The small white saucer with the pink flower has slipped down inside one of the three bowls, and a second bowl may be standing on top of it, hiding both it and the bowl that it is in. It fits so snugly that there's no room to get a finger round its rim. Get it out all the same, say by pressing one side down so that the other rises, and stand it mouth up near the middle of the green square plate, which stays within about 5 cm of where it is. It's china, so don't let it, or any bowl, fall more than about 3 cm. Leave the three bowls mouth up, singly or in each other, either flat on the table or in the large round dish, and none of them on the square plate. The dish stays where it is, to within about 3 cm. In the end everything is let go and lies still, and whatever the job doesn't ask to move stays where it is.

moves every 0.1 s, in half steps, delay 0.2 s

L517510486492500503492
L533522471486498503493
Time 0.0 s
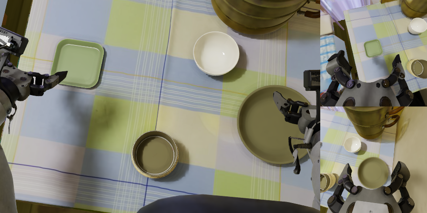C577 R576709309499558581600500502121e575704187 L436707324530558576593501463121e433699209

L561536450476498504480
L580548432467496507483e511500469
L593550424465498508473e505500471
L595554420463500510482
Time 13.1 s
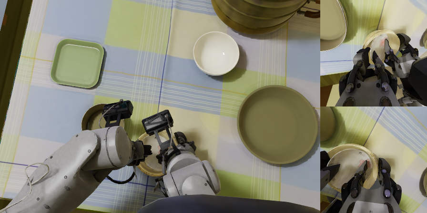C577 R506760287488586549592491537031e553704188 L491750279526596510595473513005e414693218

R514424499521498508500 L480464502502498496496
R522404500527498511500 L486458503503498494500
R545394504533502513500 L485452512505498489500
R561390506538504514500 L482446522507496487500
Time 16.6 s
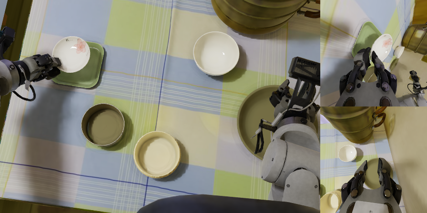C577 R572709312527557578595499468031e560705192 L435745339548574547565434537002e411687232

L506536497
L502524500
L504520498
L504508498498500500514
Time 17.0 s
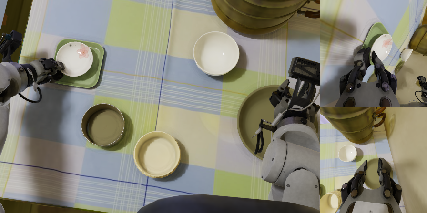C577 R572709312527557578595499468031e560705192 L434756340543578545570439538002e414687235

L504502498498500500513
L504502498500500500509
L504502498
L504504496
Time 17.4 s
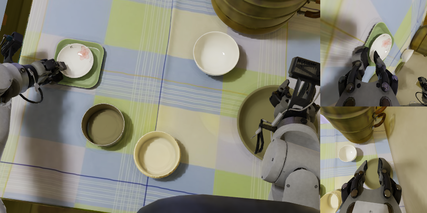C577 R572709312527557578595499468031e560705192 L435757340543578545569440539012e414687236

L502502496
hold
hold
hold
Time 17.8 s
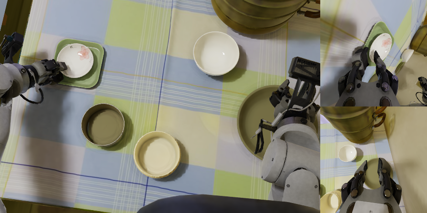C577 R572709312527557578595499468031e560705192 L435757339543578545569440539013e414687235

L493486493
L487472487
L476450484500500500522
L474436482500500500522
L474430484502500502537
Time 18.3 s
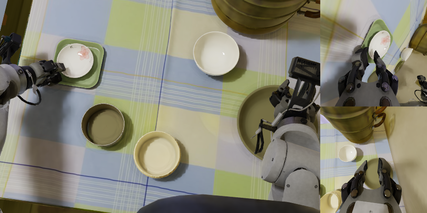C577 R572709312527557578595499468031e560705192 L434753337544579544569439539017e412687233

L476432484502500502526
L483446490502500500526
L485460493502500500514
L492482497500500500507
